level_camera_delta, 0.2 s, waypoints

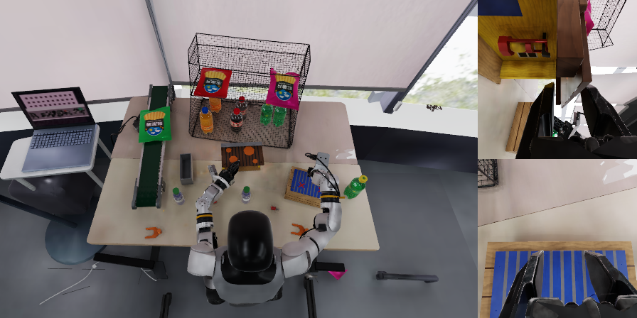R 350 1024 548, 17 82 55, 96 -1 -28, 42. L 12 988 563, 58 -1 81, -2 -100 0, 25. Camera 1126, 2 86 51, 100 -2 0

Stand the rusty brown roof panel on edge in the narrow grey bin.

R500500500500500500501 L500500500500500500501
